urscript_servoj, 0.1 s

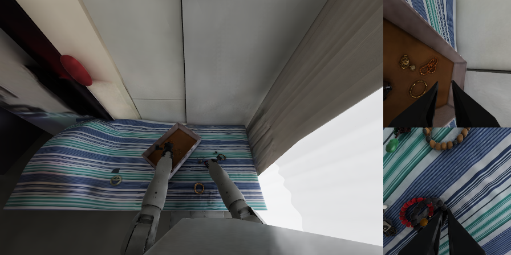R joints -5 2 13 52 -56 -18 -47, 475 -140 14, 20 -18 -96, -67 -74 0, 11. L joints 1 5 -5 -69 81 -7 -18, 624 258 169, 80 15 -58, 60 -23 76, 29. Torso joints -194. Base. Camera 159 58 1052, 59 0 -81, 0 -100 0
servoj([-0.0921, 0.0338, 0.2355, 0.9094, -0.9847, -0.3096, -0.8244]) # right
rq_move(224) # right
servoj([0.0258, 0.0896, -0.0935, -1.1977, 1.4173, -0.1282, -0.3147]) # left
rq_move(172) # left
set_torso([-0.194])
set_base([0.000, 0.000, 0.0000])

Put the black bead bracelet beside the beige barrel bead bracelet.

servoj([-0.0817, 0.0338, 0.2351, 0.9534, -0.9846, -0.3189, -0.8553]) # right
rq_move(243) # right
rq_move(168) # left
